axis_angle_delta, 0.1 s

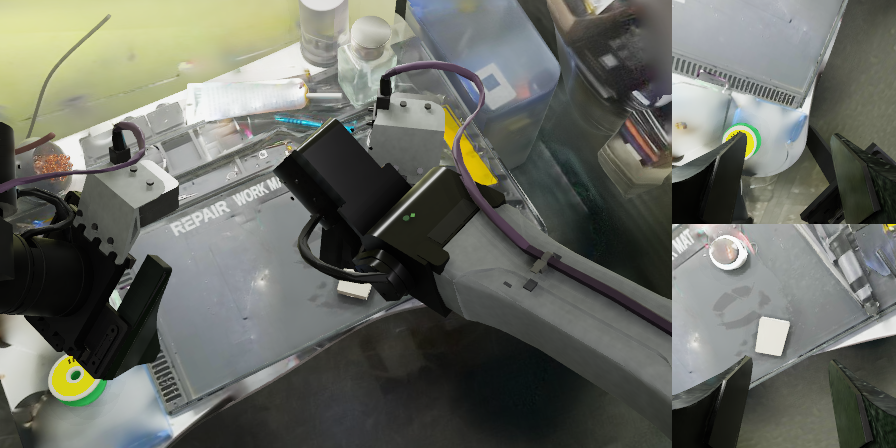R 327 -42 100, 54 -12 -83, -22 -98 -1, 62. L 264 195 141, 16 -48 -86, -73 -64 22, 69. Camera 53 35 806, 39 -4 -92, -11 -99 0

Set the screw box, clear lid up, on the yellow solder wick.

right position: 0.4 1.9 -1.4; rotation: -0.20 -0.05 -0.98 6.4; gripper: 6.1
left position: -0.4 -0.6 1.4; rotation: -0.92 -0.37 -0.15 1.3; gripper: 6.9
